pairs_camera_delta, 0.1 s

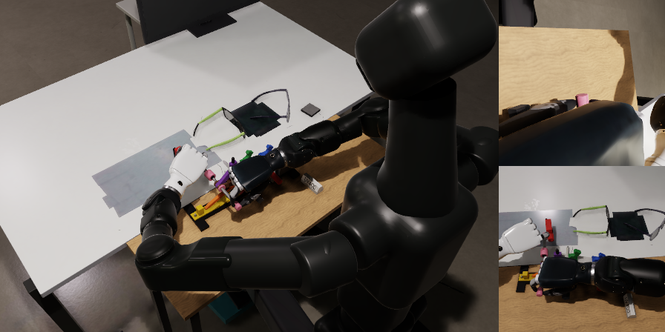R -32 104 1220, -31 92 23, -75 -9 -66, 15, tips -31 90 169, -32 131 176, -33 99 117, -52 101 114, -69 103 109. L -150 -14 1323, -6 -23 97, 65 -74 -14, 14, tips -7 92 172, -7 131 183, 6 98 122, 25 101 123, 44 103 122. Camera 1054, 0 -68 -74

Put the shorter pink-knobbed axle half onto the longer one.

R: position x=+0 y=-2 z=+1 rotation rx=+0.5 ry=+0.1 rz=+0.6 grip=-15 thumb thumb_x=+0 thumb_y=+0 thumb_z=+0 index index_x=+0 index_y=+0 index_z=+0 middle middle_x=+0 middle_y=+0 middle_z=+0 | L: position x=+3 y=-2 z=+9 rotation rx=-0.6 ry=+0.9 rz=+0.5 grip=-14 thumb thumb_x=+0 thumb_y=+0 thumb_z=+0
